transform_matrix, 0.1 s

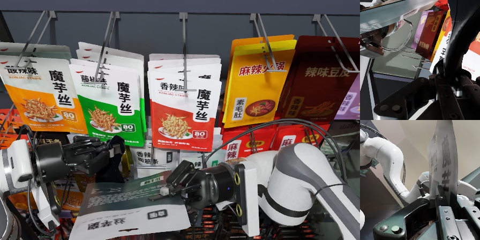R 182 20 741, -42 86 27, 66 8 75, 8. L 313 107 735, 40 -90 -17, 84 43 -34, 10. Camera -119 -14 1326, 65 -2 -76, -1 -100 2
right matrix: -0.626 0.656 -0.421 0.182 -0.496 0.082 0.864 0.020 0.602 0.750 0.275 0.741; gripper: 0.008
left matrix: -0.376 0.836 0.399 0.313 0.007 0.433 -0.901 0.107 -0.927 -0.336 -0.169 0.735; gripper: 0.010

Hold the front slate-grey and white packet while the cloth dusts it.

right matrix: -0.633 0.665 -0.396 0.185 -0.480 0.064 0.875 0.022 0.607 0.744 0.278 0.742; gripper: 0.007
left matrix: -0.373 0.838 0.398 0.320 0.014 0.434 -0.901 0.106 -0.928 -0.331 -0.174 0.722; gripper: 0.000
